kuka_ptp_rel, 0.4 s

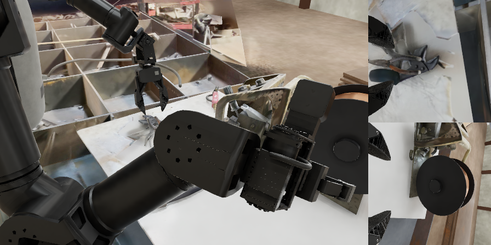R joints -9 -18 -34 -115 28 52 81, 491 -452 249, 77 30 -57, 38 -92 3, 92. L joints -85 52 -112 -92 -150 -24 46, 451 220 65, -2 -28 -96, 100 -8 0, 62. Camera 66 -740 641, 40 75 -52, 88 -47 0

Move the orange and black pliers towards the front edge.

L: PTP_REL {A1 0.50, A2 -0.39, A3 -0.23, A4 2.82, A5 -0.76, A6 3.71, A7 1.25}
L: GRIP(63.4)
